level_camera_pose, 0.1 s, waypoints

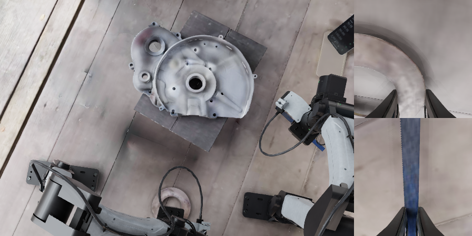R 346 1008 128, 1 100 2, 69 -2 72, 12. L -24 1044 -136, -4 100 2, -15 1 -99, 26. Camera 1066, 0 99 15, 100 0 0
R587752282501600502569498572012 L494761216496600502485501401026

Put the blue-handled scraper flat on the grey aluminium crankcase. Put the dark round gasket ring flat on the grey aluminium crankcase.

R586732280500600498569501572007 L495749216499600500485500401021
